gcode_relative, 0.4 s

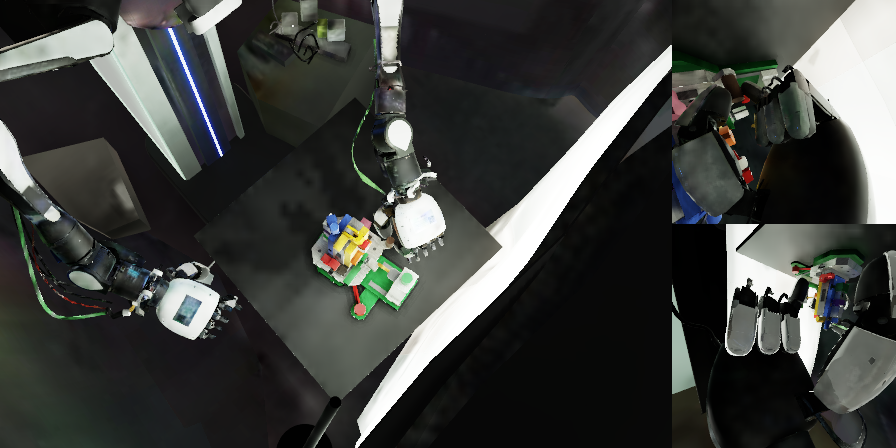R 400 -299 126, -6 79 -61, -100 -8 -1, 55, tips 35 114 71, 39 35 78, 22 74 5, 36 74 -9, 47 74 -25. L 559 23 57, -11 -71 -70, 99 -3 -12, 14, tips 43 -92 73, 42 -50 75, 28 -73 16, 41 -70 3, 56 -67 -11. Camera 691 -271 1244, -19 19 -96, 70 71 0

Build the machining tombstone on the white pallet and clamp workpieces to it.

T1 G91 G1 X0.0 Y0.0 Z0.0 A0.0 B0.0 C0.0 S60.0
T2 G91 G1 X-0.4 Y-1.0 Z0.5 A-0.3 B-0.1 C-0.1 S32.9
T2 M100 (thumb) 0.1 -6.5 1.8
T2 M100 (index) 0.2 5.1 1.9
